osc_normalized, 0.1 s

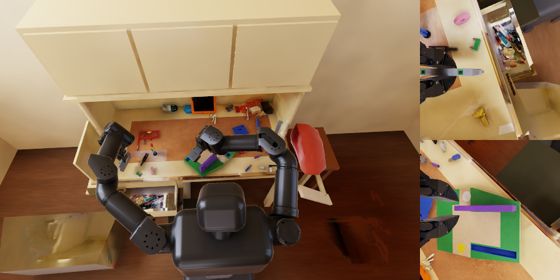R 492 -1 144, 19 -19 -96, 71 70 0, 25. L 492 517 106, 0 -1 -100, 33 94 -1, 12. Camera -165 36 1249, 55 -2 -83, -5 -100 -1

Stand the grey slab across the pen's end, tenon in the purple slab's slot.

[0.000, 0.000, 0.000, 0.000, 0.000, 0.000, 0.48, 0.000, -0.010, 0.007, -0.005, -0.003, 0.000, 1.00]
